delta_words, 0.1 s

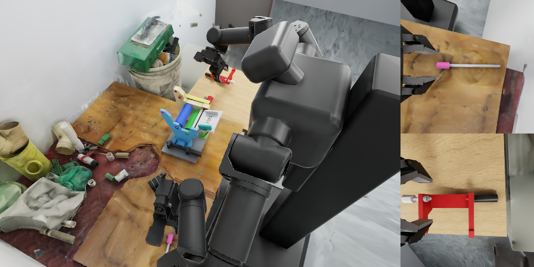R 128 980 1100, 38 89 26, 50 -43 75, 70. L -117 940 237, -2 97 -23, -98 3 20, 44. Camera 1028, 0 82 58, 100 0 0

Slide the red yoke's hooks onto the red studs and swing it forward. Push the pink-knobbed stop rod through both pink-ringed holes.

R right 8 down 18 away 7 tipaway 0 close 14 L left 1 down 22 near 6 tipaway 0 close 7
